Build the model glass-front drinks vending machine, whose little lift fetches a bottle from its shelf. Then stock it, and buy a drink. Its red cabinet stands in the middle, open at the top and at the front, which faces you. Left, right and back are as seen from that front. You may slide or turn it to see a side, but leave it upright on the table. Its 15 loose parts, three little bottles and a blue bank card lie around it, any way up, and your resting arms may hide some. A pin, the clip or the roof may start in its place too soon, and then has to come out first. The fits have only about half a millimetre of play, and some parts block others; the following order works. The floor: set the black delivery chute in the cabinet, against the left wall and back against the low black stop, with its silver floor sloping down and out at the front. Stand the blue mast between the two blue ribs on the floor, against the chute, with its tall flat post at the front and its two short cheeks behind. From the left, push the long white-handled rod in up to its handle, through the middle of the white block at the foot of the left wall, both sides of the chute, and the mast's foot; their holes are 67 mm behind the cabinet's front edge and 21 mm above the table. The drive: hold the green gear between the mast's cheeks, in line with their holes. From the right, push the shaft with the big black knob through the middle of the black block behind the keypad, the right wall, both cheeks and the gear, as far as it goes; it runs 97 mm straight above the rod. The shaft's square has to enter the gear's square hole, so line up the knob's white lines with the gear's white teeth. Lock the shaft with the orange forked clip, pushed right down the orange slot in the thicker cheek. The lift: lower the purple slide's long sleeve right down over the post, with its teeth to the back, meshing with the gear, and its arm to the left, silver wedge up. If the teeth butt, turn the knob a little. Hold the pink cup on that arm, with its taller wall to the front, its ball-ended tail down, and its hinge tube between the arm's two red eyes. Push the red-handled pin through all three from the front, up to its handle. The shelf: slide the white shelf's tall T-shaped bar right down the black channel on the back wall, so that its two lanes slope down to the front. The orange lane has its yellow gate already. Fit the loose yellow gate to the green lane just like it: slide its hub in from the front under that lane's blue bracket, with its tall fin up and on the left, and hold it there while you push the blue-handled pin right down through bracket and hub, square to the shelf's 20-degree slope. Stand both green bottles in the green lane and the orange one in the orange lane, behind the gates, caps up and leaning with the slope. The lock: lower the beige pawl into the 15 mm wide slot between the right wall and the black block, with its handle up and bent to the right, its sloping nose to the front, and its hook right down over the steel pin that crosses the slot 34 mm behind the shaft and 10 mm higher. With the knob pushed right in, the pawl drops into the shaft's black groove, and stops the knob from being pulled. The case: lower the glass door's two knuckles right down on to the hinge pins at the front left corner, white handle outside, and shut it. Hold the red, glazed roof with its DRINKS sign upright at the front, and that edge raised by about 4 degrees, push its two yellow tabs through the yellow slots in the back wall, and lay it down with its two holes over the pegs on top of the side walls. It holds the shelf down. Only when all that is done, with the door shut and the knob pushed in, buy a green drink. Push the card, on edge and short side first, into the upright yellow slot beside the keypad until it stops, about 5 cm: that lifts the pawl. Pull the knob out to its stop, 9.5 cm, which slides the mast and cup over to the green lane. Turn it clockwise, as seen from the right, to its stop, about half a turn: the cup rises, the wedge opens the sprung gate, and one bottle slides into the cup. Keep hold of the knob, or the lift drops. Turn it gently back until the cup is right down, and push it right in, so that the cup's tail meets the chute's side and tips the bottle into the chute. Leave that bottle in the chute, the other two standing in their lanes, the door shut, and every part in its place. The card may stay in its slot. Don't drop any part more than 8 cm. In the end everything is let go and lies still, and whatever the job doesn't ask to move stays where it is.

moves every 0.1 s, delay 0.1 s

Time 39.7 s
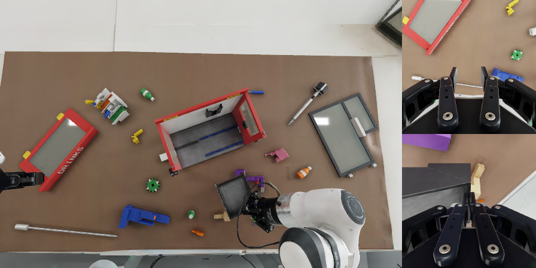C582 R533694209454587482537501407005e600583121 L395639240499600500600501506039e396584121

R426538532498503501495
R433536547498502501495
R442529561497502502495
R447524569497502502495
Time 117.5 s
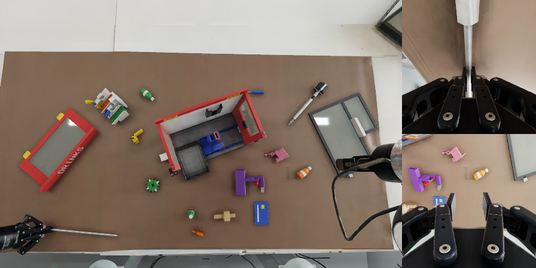C582 R590639248500600500600500505040e605582130 L358722188549587496512498599008e390584129

L522464526495491500492
L534469545491485500492
L544476559488482499492
L550482566487480498492
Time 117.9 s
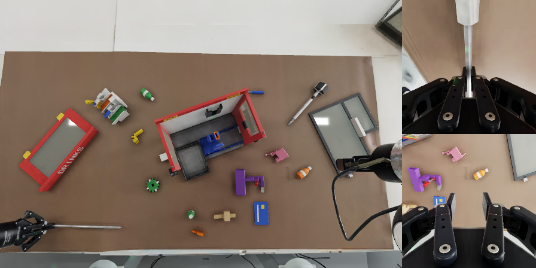C582 R590639248500600500600500505040e605582130 L366715197550586497500503600008e392584126

L551487569485479498492
L548491570485479498492
L545495571484479498492
L543504564486482498492
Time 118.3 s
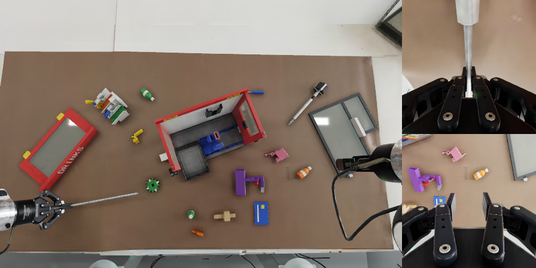C582 R590639248500600500600500505040e605582130 L381711213553585498482514597008e393583131

L543511557488486499492
L540518544492491499492
L537522533494494499492
L525515523496497499492
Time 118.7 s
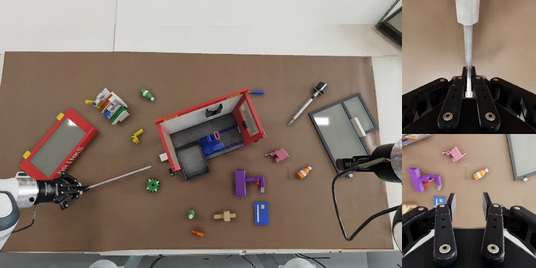C582 R590639248500600500600500505040e605582130 L394715227554584497470523593008e392583142

L514507516497497500492
L506500514498498500492
L504495513
L504494512
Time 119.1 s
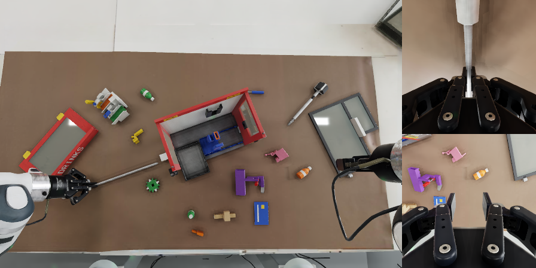C582 R590639248500600500600500505040e605582130 L398719229554584496469524592008e393584147

L504495511
L504495511
L504495511
L504495511
L504495511
L505495510
L505496509
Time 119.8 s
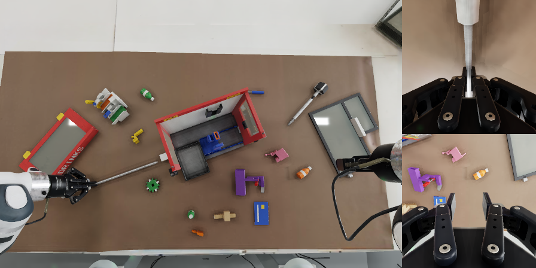C582 R590639248500600500600500505040e605582130 L398718230554584497468524592008e393584147

L504498506
L503500503
L502500503
L502500503
